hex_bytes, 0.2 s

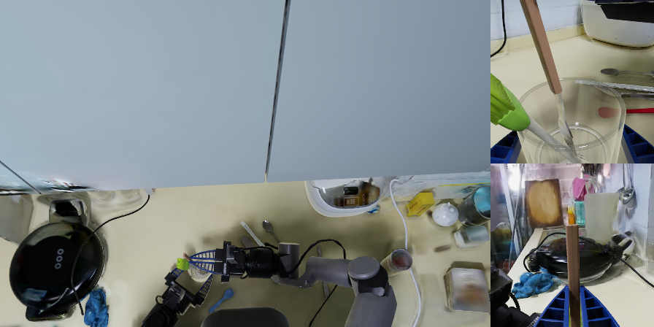R -151 1123 249, -100 -7 4, 3 5 100, 9. L -145 1234 243, 57 11 82, 82 0 -57, 80. Camera 1315, 0 89 46, 100 0 0

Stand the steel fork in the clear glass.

7FB8047FF800800800C4580080080080080080049F
